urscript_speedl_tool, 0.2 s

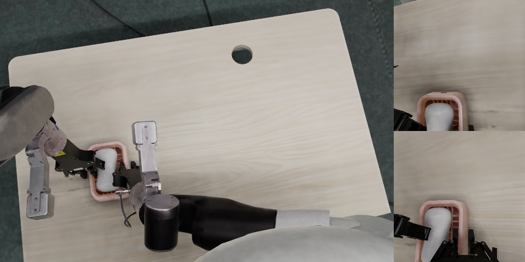R -148 1056 191, -34 78 53, 94 31 15, 16. L -234 1058 182, 30 92 -25, -95 27 -14, 16. Camera 1092, 0 97 25, 100 0 0

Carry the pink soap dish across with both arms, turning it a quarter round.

speedl(in_tool([0.002, 0.000, -0.004, 0.00, 0.00, 0.00]), a=5) # right
rq_move(169) # right
speedl(in_tool([-0.002, 0.002, -0.008, -0.01, 0.00, -0.01]), a=5) # left
rq_move(173) # left
